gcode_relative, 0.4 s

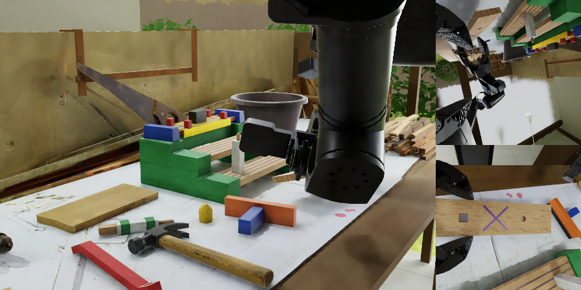R 155 -70 56, -22 43 -87, 91 -22 -34, 70. L 135 117 188, 49 -87 9, -21 -2 98, 92. Camera -233 945 351, 56 -79 -23, -81 -58 0

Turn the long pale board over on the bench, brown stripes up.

T1 G91 G1 X-14.5 Y-0.6 Z16.0 A4.6 B11.1 C-10.3 S54.6
T2 G91 G1 X0.0 Y0.0 Z0.0 A0.0 B0.0 C0.0 S92.4
